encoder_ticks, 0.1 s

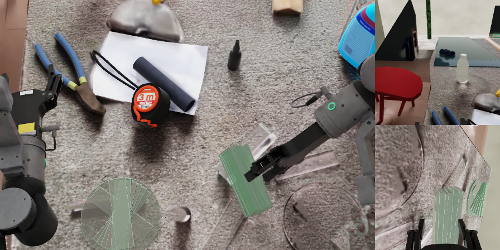R joints 70 62 -105 -93 -52 -51 -9, 315 -114 36, -13 76 -63, -2 64 77, 57. L joints 0 11 4 -102 -11 24 -4, 571 217 134, 96 -14 -24, -14 -99 1, 70. Camera 123 86 816, 38 -13 -92, -31 -95 0
2840,2753,855,988,1453,1465,1942,57,2047,2174,2091,884,1919,2325,2008,70

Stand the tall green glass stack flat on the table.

2886,2763,845,946,1537,1459,2086,51,2047,2174,2091,884,1919,2325,2008,70
